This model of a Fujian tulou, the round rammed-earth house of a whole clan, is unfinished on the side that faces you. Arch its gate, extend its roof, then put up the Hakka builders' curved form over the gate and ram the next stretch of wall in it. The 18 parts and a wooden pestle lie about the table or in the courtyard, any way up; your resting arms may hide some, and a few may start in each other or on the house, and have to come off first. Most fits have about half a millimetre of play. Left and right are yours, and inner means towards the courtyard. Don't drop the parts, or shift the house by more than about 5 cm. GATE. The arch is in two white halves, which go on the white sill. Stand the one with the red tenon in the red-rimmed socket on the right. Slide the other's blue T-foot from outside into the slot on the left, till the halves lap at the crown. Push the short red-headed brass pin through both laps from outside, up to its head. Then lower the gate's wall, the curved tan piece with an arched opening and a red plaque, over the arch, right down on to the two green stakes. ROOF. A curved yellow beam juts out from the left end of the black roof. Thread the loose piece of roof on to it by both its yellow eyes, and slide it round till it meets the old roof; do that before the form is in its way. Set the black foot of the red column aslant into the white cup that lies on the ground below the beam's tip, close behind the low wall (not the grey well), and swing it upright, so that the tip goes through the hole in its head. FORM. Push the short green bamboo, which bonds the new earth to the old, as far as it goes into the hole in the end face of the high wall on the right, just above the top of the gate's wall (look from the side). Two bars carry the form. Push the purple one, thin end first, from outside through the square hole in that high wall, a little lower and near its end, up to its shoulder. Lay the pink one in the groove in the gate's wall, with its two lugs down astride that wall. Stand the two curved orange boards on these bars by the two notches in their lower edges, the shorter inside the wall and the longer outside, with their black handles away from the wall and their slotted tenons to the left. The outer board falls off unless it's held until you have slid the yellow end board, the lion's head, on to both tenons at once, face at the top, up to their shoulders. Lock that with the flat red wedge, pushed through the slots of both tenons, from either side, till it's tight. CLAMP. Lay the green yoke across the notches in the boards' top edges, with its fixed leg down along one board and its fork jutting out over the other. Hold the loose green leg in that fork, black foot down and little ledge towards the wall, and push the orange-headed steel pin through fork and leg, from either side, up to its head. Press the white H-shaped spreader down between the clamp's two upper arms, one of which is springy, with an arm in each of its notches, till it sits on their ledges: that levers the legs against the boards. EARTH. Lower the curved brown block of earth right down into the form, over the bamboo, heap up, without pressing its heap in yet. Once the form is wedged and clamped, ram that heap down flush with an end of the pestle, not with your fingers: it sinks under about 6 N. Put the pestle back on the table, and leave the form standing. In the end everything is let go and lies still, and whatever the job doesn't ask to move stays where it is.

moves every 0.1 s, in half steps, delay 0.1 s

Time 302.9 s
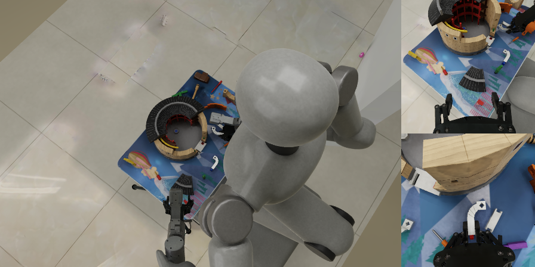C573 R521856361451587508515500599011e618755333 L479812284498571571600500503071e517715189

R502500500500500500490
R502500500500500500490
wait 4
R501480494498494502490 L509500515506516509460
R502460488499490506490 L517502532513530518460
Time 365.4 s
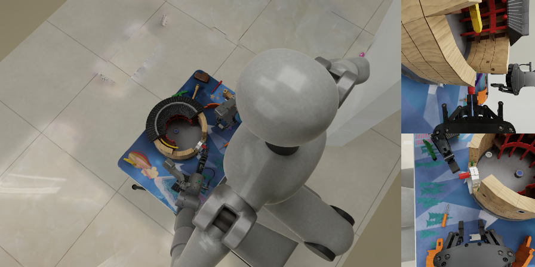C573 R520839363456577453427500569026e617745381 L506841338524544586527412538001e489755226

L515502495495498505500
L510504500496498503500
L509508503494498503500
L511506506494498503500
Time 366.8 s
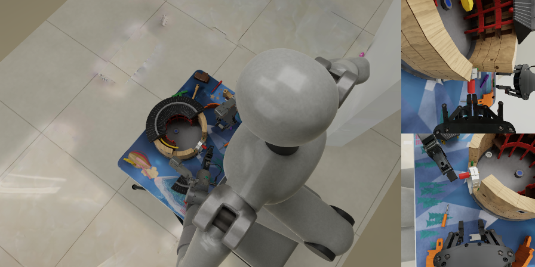C573 R520839363456577453427500569026e617745381 L509843340517552584530416546001e492756226

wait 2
L496500503
L493502505
L493500505
L491498508
L489498508
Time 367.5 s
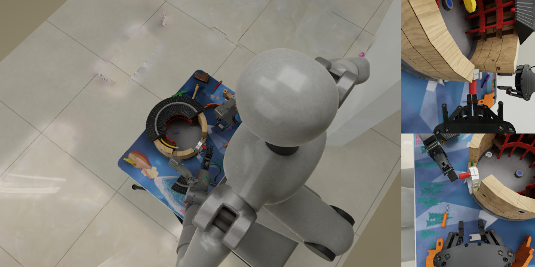C573 R520839363456577453427500569026e617745381 L508844340517552583530417546001e492756226

L489498508
L493496507
L495496505
L495496505
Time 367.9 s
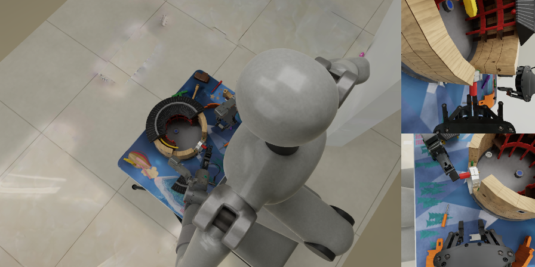C573 R520839363456577453427500569026e617745381 L508844340517552583530417546001e491756227

L495496505
L495496505
L495496505
L496498503
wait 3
R510500525506482501500 L505486491
R520500547512464500500 L509472480
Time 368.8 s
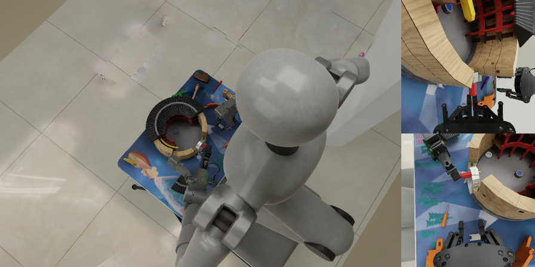C573 R521839363457577452425500567026e616745382 L507843341517552584530416546001e491755226

R524500571520448499500 L507454479
R526498571522438498500 L502438488
R522498571524436500500 L499436496
R520498570524436500500 L501446496
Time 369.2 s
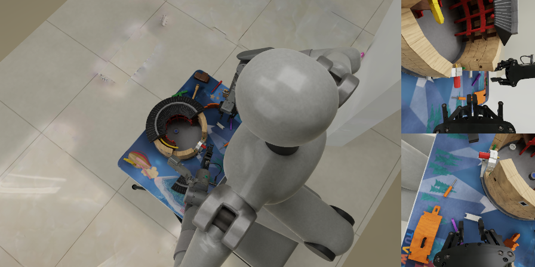C573 R527839374477583450406493532026e609743390 L508833339517552584530416546001e489751220

R521498565524436500500 L501470496
R519496564522434500500 L501492496
R520498562522434498500e455478536 L499504496
R519498564522434500500e461474537 L499504496
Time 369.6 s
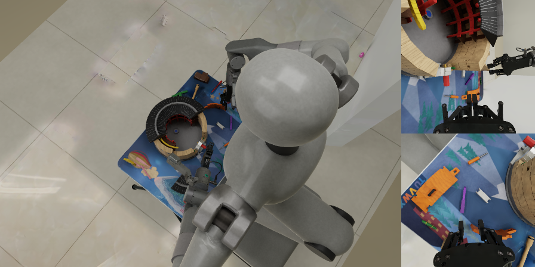C573 R532839387500591459402492483026e600741396 L508827339517552584530416545001e488749218

R525500569522438500500 L499502496
R525502569520444499500 L501502496
R525518551514460498500 L501502496
R520530533510476500500e486492510 L500502498
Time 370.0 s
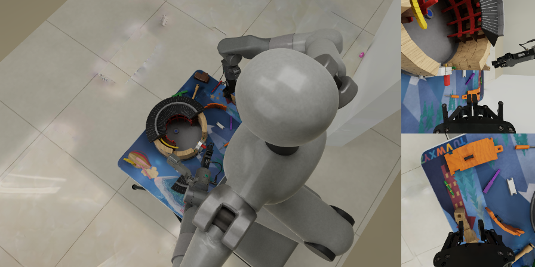C573 R537840400514596476418498443026e595738401 L509827338517552584530416546001e488749218

R514522512504490499500e491492508
R510506509
R501500504
hold
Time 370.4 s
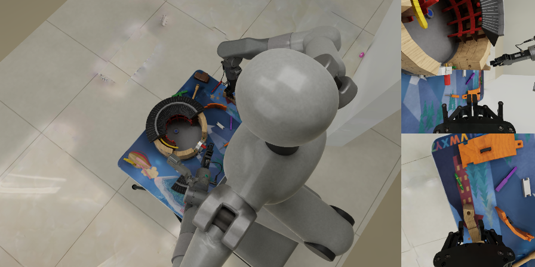C573 R539843403516597480422500437026e593737402 L509827338517552584530416546001e488749217

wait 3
R504516497
R505526495
R509530492
R509524494
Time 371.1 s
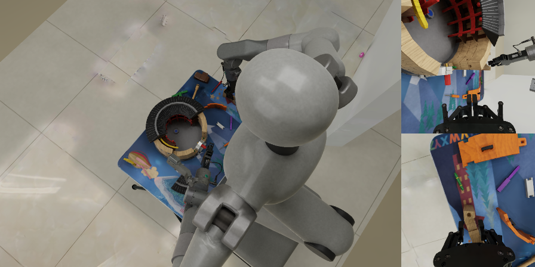C573 R539846403516597480422500437026e592738401 L509828338517552584530416546001e488749217

R507518493
R505516493
R505516493e492498503
R505516495e493496505
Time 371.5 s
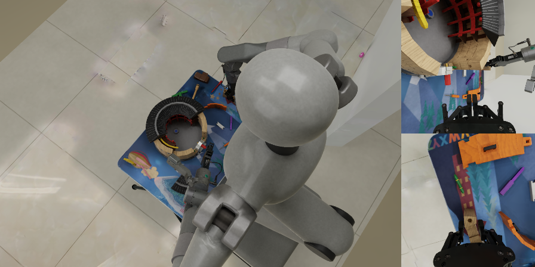C573 R540850402516597480422500437026e591739400 L509828338517552584530416546001e488749217

R504514501
R502510502
R500506498
R500502500500500500474
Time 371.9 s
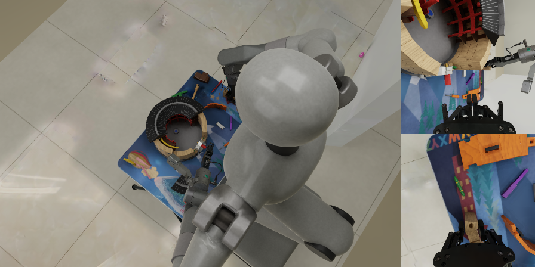C573 R541852401516597480422500437026e590739401 L509828338517552584530416546001e488749217

R502502500500500500474
R502502500500500500481
R502502500500500500481
R502502500500500500481
R502500500
R502500500
R502502498
R502502500
R500484490496508503490 L500492476505496493529
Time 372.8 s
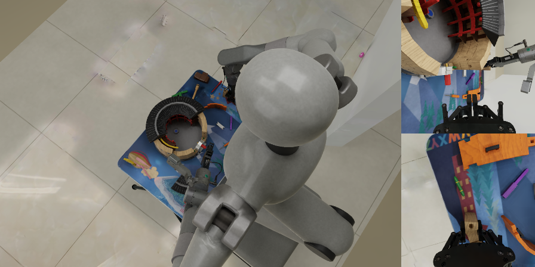C573 R541852401516597480422500437020e591739401 L509828338517552584530416546001e488748217

R499466480492516503490 L502482451512492488529
R498458464483532507490 L504478424523486478521
R496460448475548510490 L504476414532482470505
R501464445470556505490 L504484410526482471500
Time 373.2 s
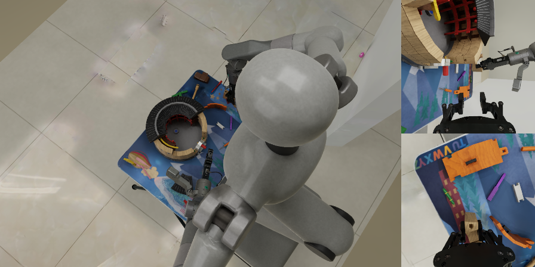C573 R540846395508594468412491453020e596736402 L509822328516537591516408535029e489744211

R501468445468558501490 L505484418522484476500
R500472449469560497490 L506488448516490485500
R500476451469560495490 L506498475507494491500
R498478452466560491490 L503496495503498495500
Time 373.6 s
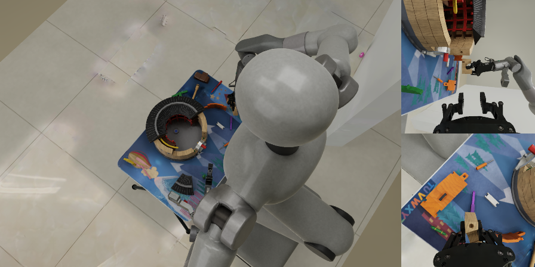C573 R539839383488585448401485497020e605733401 L509819315511522597500402522029e492740207

R498480454466558487490 L504498499
R495480454465556483490
R493482457463554482490
R491484457460552480490
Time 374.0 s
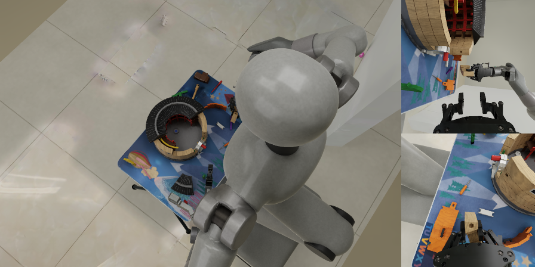C573 R536834373470571436409499542020e611732398 L509819314511521597499402522029e493740206

R489486459460552476490
R487488458459550474490
R485488458457546475490
R483486456455544475490
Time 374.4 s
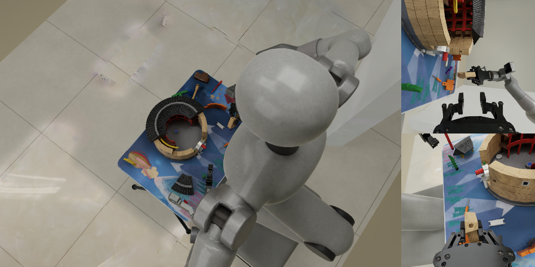C573 R533831365456558431433530568020e614734395 L510819315511521597499402521029e493740206

R481488460453544473490e515526467
R481490460451542474490e512530464
R477490461449542474490
R477492461449540474490
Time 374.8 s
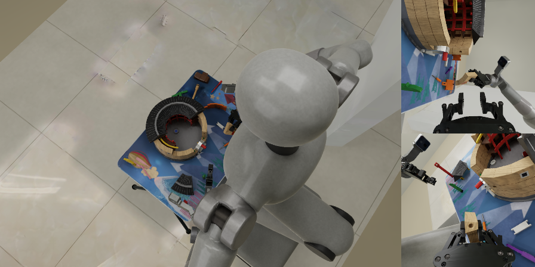C573 R529829357444543430465565568020e616739389 L510819315511521597499402521029e493740206

R475492461447538474490
R473494460445536477490
R471494462445534477490
R469492460444534479490
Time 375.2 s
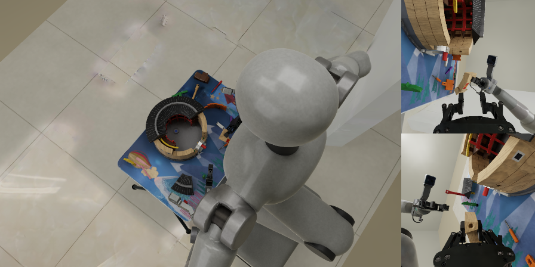C573 R523827350431528433496591542020e617745382 L510819315511521597499402521029e493740206

R467492459442534481490
R468492455440534481490
R466492453441532483490
R468492453443530487490
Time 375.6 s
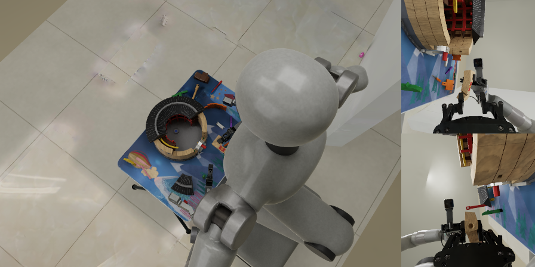C573 R517825342419512443515599500020e616751372 L510819315511521597499402521029e493740206

R466490451446530491490e493530422
R474492452461522494490e499522429
R478490453473516496490
R488494476488510498490
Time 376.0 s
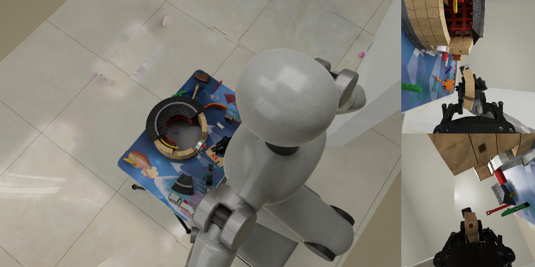C573 R511824333411501455518593467020e615756360 L510819315511521597499402521029e493740206

R494494491
R497498505
R497498505
R497498505
R497498505
R497498505
hold
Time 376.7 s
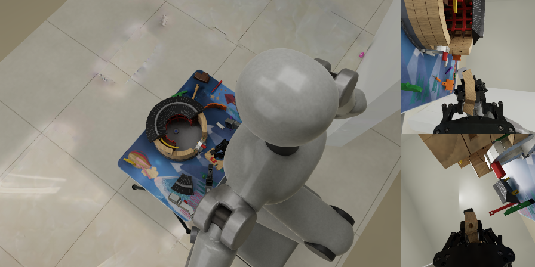C573 R510823329409500458518590461020e615757356 L510819315511521597499402521029e493741207

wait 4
L502504514
L504508524502500498500
L502508524
L501508518500500498500
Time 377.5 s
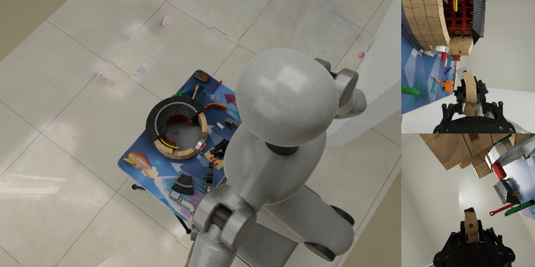C573 R510823330409500459517590461020e615757357 L510820317511520597498402520029e494742208

L503506516
L502504514
L504504512
L504504510
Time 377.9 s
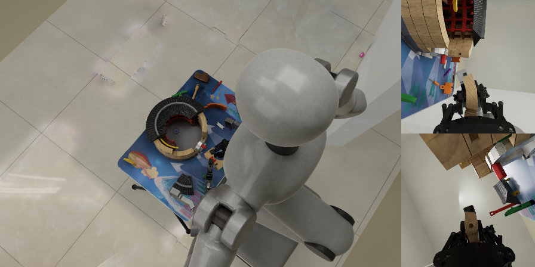C573 R510823330409500459517590461020e615757357 L510820321511520597497402520029e494744210

L506504511
L505504507
L505502503500502498496
L504502501
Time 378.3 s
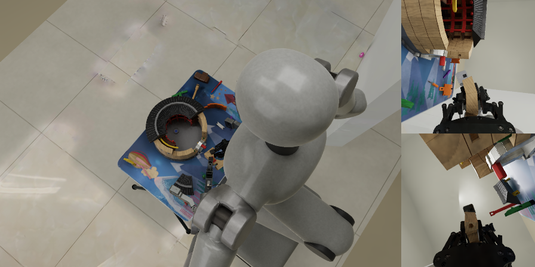C573 R510823330409499459517590461020e615757357 L510821322511520597497402520029e495745210

L504502501500500500471
L506502499498500500473
L506502499498500500481
L506502497500500498481
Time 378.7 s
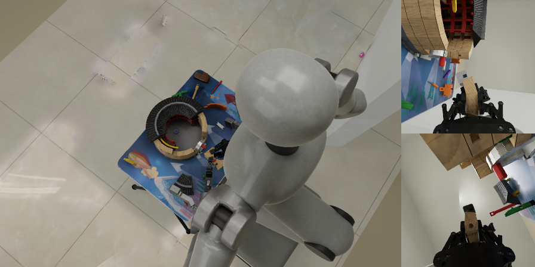C573 R510823330409499459517590461020e615757357 L510821323511520597497402520020e494746211

L506502497500500498481
L504502499
L504500499
L504500499
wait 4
R500500500500500500514
R500500500500500500511
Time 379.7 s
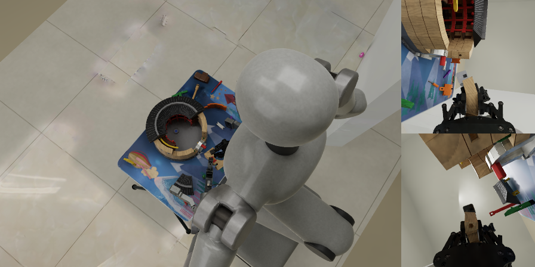C573 R510823330409500459517590461020e615757357 L510821323511520597497402521020e495745211

R500500500500500500509
L488500504
L488500504
L490498504
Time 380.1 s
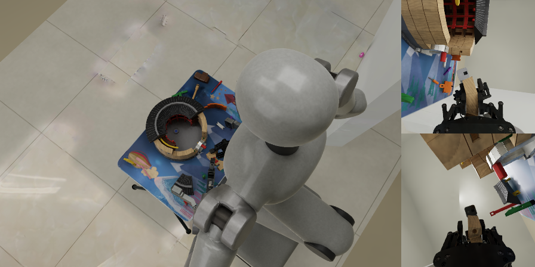C573 R510823330409499459517590461029e615757357 L512821322512521597496402521020e495745210

L492498503
R519500507 L494498501
R537500516 L496500501
R559494525 L494502501502506510490
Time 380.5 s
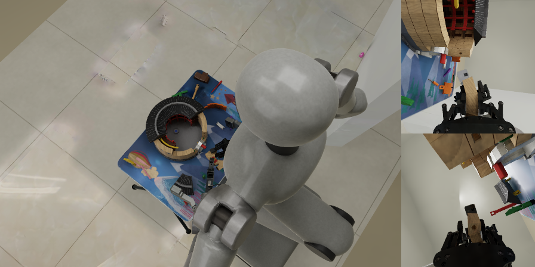C573 R512823331409499459517591461029e616756357 L511821322512520597496402521020e494746211

R569484527 L490504502501514518490
R565478526 L490508512502526534490
R556480519 L496510523502536546490
R530488511 L495510529503538554490
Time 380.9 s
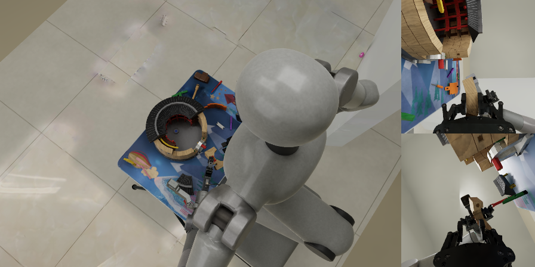C573 R523819336409499459517591461030e623751361 L510822324521522595518403518020e491746213

R512498502 L494510527503540556490
L498508525503542556490
R504500499 L496508525503544558490
L498508523503544556490
